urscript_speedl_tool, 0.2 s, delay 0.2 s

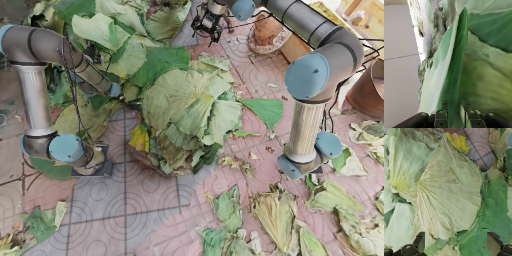R 42 727 813, -31 95 -3, -87 -27 42, 87. L -603 892 971, -5 28 96, -20 94 -28, 21. Camera 1196, -1 91 42, 100 1 0

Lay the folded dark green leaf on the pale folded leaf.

speedl(in_tool([0.000, 0.000, 0.000, 0.00, 0.00, 0.00]), a=5) # right
rq_move(1) # right
speedl(in_tool([-0.027, -0.123, -0.170, -0.22, 0.05, -0.01]), a=5) # left
rq_move(115) # left
